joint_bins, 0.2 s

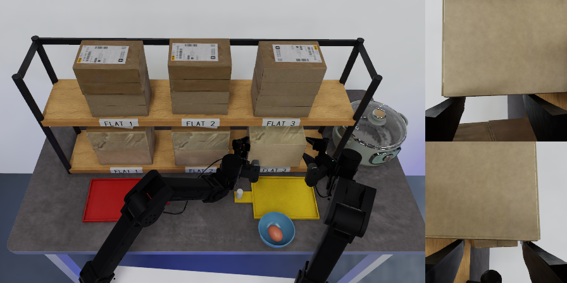R joints -22 103 52 34 -51 -98, 470 -355 137, 84 48 -24, 27 1 96, 66. L joints -50 132 91 36 -28 85, 469 -143 136, 91 -39 -16, -17 -1 -98, 65. Camera -246 -16 1084, 61 -1 -79, 2 -100 2

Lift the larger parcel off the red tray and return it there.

129 106 105 129 129 129 186 125 107 95 140 130 128 185
